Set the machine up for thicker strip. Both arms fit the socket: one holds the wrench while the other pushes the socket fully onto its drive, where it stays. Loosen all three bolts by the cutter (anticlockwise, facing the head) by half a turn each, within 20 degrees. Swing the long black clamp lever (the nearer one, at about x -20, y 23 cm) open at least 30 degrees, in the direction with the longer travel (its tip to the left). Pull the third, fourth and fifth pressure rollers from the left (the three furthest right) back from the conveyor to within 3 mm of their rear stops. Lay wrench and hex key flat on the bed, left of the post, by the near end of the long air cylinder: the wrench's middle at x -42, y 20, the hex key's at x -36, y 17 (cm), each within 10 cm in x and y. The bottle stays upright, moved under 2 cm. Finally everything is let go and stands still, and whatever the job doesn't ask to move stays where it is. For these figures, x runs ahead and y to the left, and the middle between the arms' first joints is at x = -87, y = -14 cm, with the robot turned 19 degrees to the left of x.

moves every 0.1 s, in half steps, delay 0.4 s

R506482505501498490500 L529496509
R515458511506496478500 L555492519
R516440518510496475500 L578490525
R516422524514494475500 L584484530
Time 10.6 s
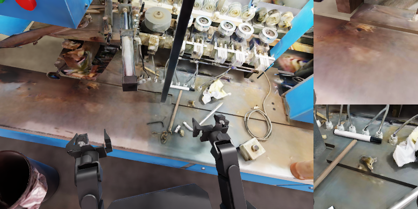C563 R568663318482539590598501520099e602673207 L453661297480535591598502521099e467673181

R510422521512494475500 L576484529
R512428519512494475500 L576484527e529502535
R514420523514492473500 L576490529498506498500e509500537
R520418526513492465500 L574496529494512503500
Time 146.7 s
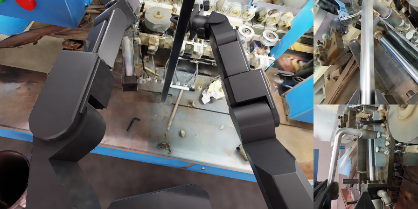C563 R524603392419528552534594502000e588601295 L478597391486550585557574465013e466569274

hold
hold
hold
hold
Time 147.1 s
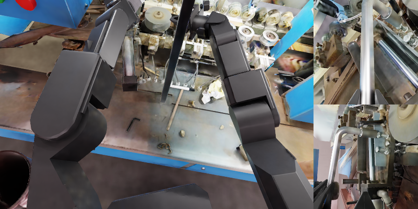C563 R524603392419528552534594502000e588601295 L479597391487550585557574465013e467569275

hold
L498506500
L500510498500498500490
L500514498498496498490
L502520496498496498490
L500524496
L504520496
L500516498
L496512500
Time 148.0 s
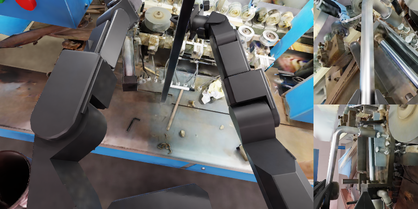C563 R524603392419528552534594502000e588601295 L479596391485550585557575467013e467569275

L494512499
L494512499
L492512499
L494508499
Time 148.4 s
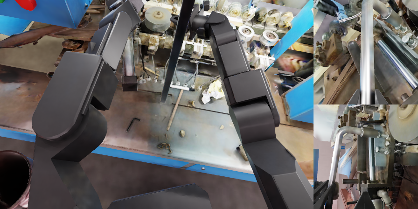C563 R524603392419528552534594502000e588601295 L480598390484550585557575467013e467570275

L494504499
L494500499
L494500499
L494500499
L494500499
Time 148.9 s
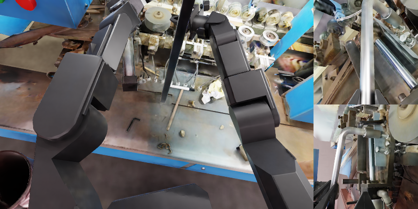C563 R524603392419528552534594502000e588601295 L481599390485550585557575466013e467571275

L496500500
hold
hold
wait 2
L502502500
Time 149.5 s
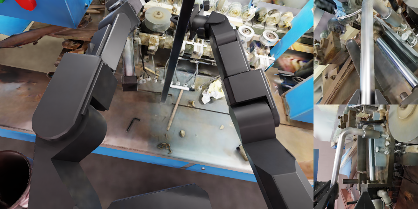C563 R524603392419528552534594502000e588601295 L480599390484550585558574467013e466571275

L500504500
L500506502
L498508502
L496510502
L496512500
L496512500
L494512499
L494510499
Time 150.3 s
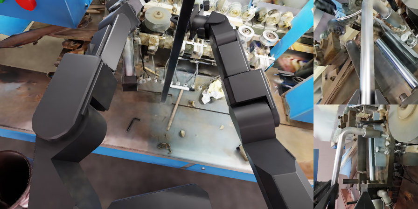C563 R524603392419528552534594502000e588601295 L480599391485550585558574467013e466571275

L494512499
L494512499
L496510500
L496506500
L496506500
L496504500
L496502500
hold
L496502500
hold
L496502500
L494500499
L492500499
L492500499
L492500499
L496500498
L498496500
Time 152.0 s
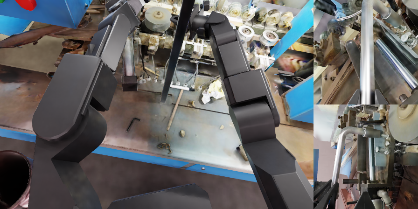C563 R524603392419528552534594502000e588601295 L480600391485550586558574467013e466572275

L500488500
L498486500
L500486500
L500486500
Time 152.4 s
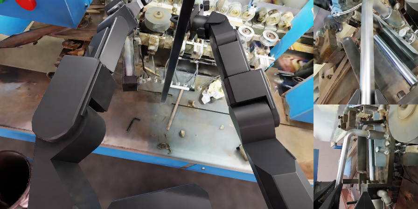C563 R524603392419528552534594502000e588601295 L478602390485551585558574466013e465573275

L498486500
L500486500
L500486500
L500488498
L502490498502496498490
L505492494505490494490
L509496495505486492490
L507496495503490492490
L507494495503488492490
L510494495505486490490
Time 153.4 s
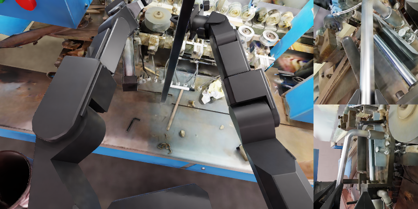C563 R524603392419528552534594502000e588601295 L479603390483551585559574467013e465573275

L514494495505484490490
L512492497503488494490
L512490497503488492490
L514490497503484490490
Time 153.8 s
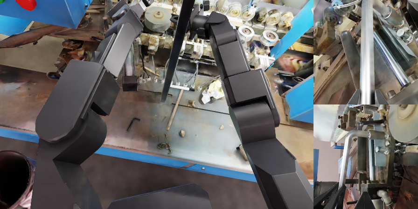C563 R524603392419528552534594502000e588601295 L480604389478551584565571474013e465576275

L516492495503482488490
L510490499503488492490
L510492499503488490490
L514492499503482488490
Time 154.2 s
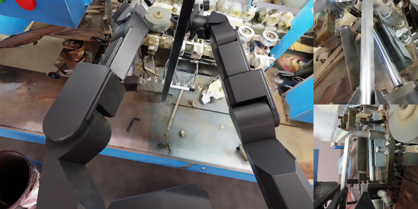C563 R524603392419528552534594502000e588601295 L482605388473551582571568481013e467578276

L516490499501482490490
L514490499501482490490
L514484499503480488490
L510482501503484490490
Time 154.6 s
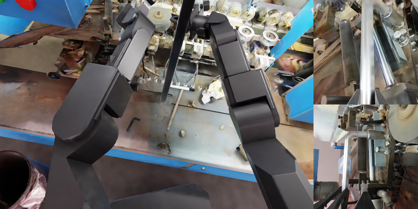C563 R524603392419528552534594502000e588601295 L484605387468552579576564489013e471578276

L506480501503490494490
L502480500502494496490
L502480502
L500480502
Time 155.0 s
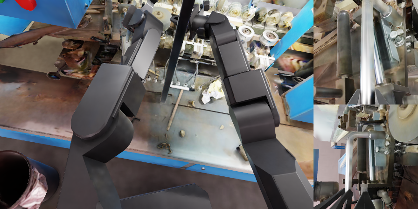C563 R524603392419528552534594502000e588601295 L487607387462554575581559498013e479578277

L500480502
L500482502
L498480502
L498482502
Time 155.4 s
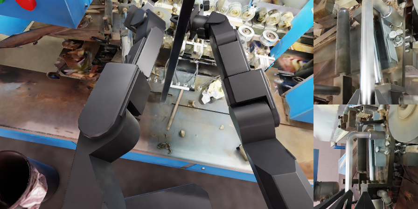C563 R524603392419528552534594502000e588601295 L488606387461555574582557500013e482577277

L500482502
L500484502
L500490502
L502494500
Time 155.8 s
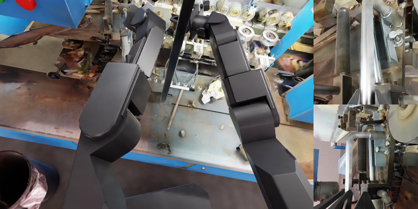C563 R524603392419528552534594502000e588601295 L488606387461556573582557500013e483577277

L502496500
L502496500
hold
hold
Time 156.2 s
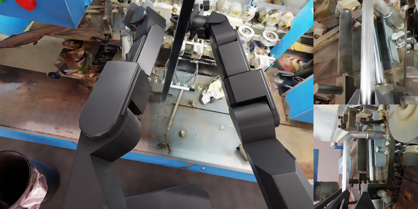C563 R524603392419528552534594502000e588601295 L487605387461556573582557501013e483576277

L498492500500504500490
L498486500500508500490
L500488500500506500490
L504488500
L506488499
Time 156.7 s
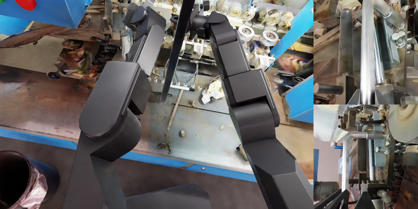C563 R524603392419528552534594502000e588601295 L487605387461555573582557501013e482576277

L506490499
L506496499
L510498499
L510496499
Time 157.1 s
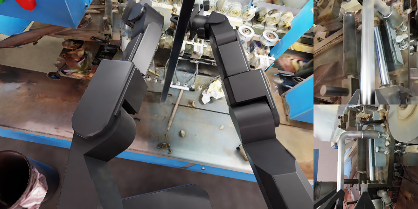C563 R524603392419528552534594502000e588601295 L486601387462555575582557500013e480575277

L510500499
L512508499
L510514497
L512516497
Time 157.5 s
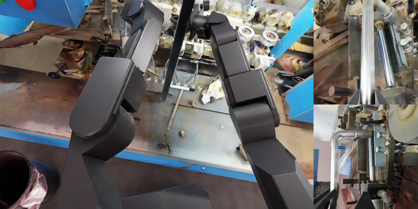C563 R524603392419528552534594502000e588601295 L486598387462554575582557501013e480574277

L514514499
L514514499
L512514499
L510512499
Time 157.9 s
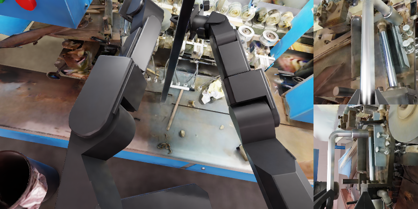C563 R524603392419528552534594502000e588601295 L485597387461554575582557501013e480573277

L508512499
L510510499
L508504499
L508500499
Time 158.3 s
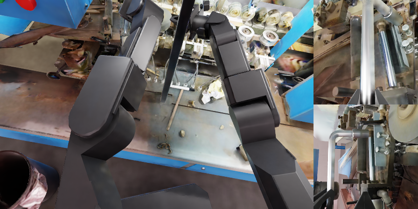C563 R524603392419528552534594502000e588601295 L485597387462554575582557500013e479573277

L506500501
L508500501
L506500501
hold
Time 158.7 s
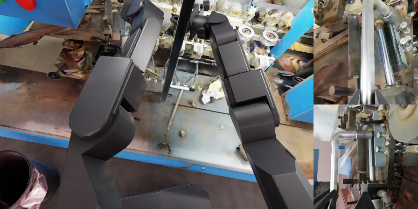C563 R524603392419528552534594502000e588601295 L486599386462555574582557500013e480573277

L496500500
L494500499
L494500499
L494500499
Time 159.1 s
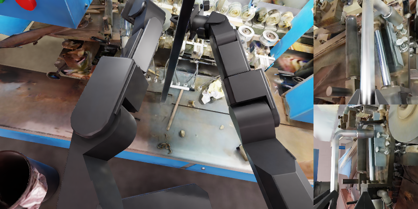C563 R524603392419528552534594502000e588601295 L487599387463555575582557499013e480573277

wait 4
L496498502
L496498502
L496498500
L496500500
L496500500
hold
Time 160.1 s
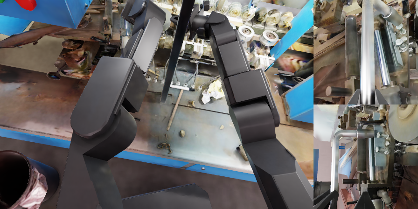C563 R524603392419528552534594502000e588601295 L487599386463555575582557499013e480574277

hold
hold
hold
hold
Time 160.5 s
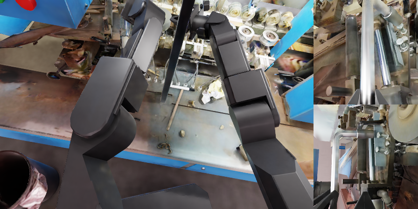C563 R524603392419528552534594502000e588601295 L487599386463555575582557499013e480574277

hold
R526498484509496493500 L497482490500506502490
R551496466518494484500 L490466479500512502490
R561496467522494484500 L487460483504514500490
R573504468520496482500 L491468463504512504490
R562502461522492480500 L507478440499514506490
R546498462522492482500 L519480443501518508490
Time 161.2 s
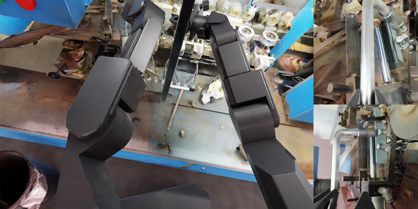C563 R524602390418528550536593505000e590602295 L486598385464556574582557497013e476574276

R551502466518496482500 L513484441503516508490
R550506460518494482500 L512486433503514510490
R550506458520492482500 L508490428501514512490
R550512458518494480514 L504490428501512512490
